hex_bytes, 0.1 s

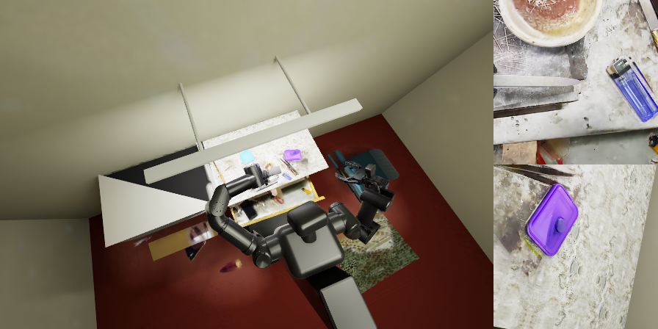R 611 1007 297, -53 60 60, 74 -1 67, 103. L 156 1133 243, 33 94 10, 30 0 -95, 11. Camera 1223, 0 95 30, 100 0 0

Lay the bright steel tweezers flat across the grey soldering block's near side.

8008008008008008000007ED7F7836800800800FFF
